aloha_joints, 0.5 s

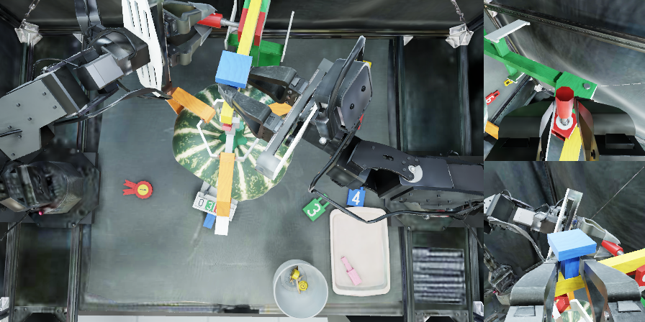R joints -3 -11 3 -71 31 80, 129 11 483, 53 85 -6, 83 -53 -18, 17. L joints 21 -11 1 -145 -45 36, 243 51 416, 65 -63 -43, 49 -9 87, 18. Camera 0 -2 853, 9 0 -100, 1 -100 0
[0.362, -0.194, 0.018, -2.532, -0.777, 0.630, 0.28, -0.044, -0.198, 0.052, -1.233, 0.545, 1.399, 0.28]

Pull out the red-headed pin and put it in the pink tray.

[0.376, -0.213, 0.034, -2.551, -0.772, 0.652, 0.04, -0.044, -0.198, 0.052, -1.233, 0.544, 1.397, 0.06]
